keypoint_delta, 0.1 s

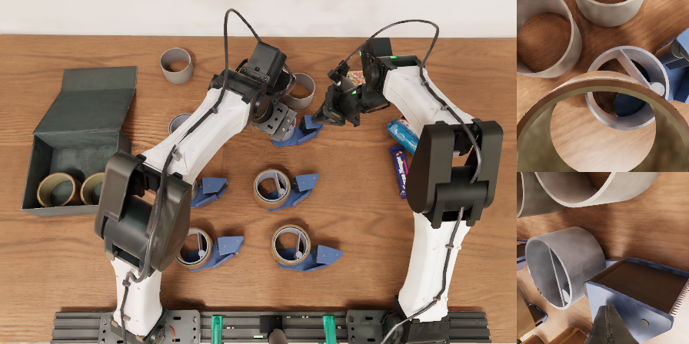R 147 712 390, -64 77 5, 76 64 -7, 0. L 28 673 375, 23 91 35, 84 0 -55, 86. Camera 777, 1 94 33, 100 -1 0

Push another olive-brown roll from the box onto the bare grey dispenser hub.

R498512498502501493509506491 L528501505488499508521498494
